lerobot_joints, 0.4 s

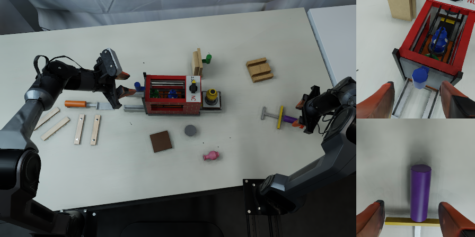R joints -42 107 -56 11 49 66, 241 -476 48, 7 11 -99, -90 43 -2, 51. L joints -2 107 -72 -56 53 98, 379 84 161, 18 -69 -70, -97 -25 -1, 45. Camera 6 -2 869, 32 -7 -94, -14 -99 2
{"right_j1.pos": -41.6, "right_j2.pos": 106.7, "right_j3.pos": -56.0, "right_j4.pos": 11.3, "right_j5.pos": 48.6, "right_j6.pos": 65.6, "right_grip.pos": 51, "left_j1.pos": -2.4, "left_j2.pos": 107.0, "left_j3.pos": -71.5, "left_j4.pos": -55.6, "left_j5.pos": 53.0, "left_j6.pos": 98.4, "left_grip.pos": 45}

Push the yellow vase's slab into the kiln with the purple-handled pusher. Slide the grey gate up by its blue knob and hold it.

{"right_j1.pos": -40.4, "right_j2.pos": 109.5, "right_j3.pos": -54.0, "right_j4.pos": 11.8, "right_j5.pos": 44.9, "right_j6.pos": 64.9, "right_grip.pos": 50, "left_j1.pos": -4.9, "left_j2.pos": 110.3, "left_j3.pos": -71.8, "left_j4.pos": -57.7, "left_j5.pos": 50.1, "left_j6.pos": 99.8, "left_grip.pos": 44}
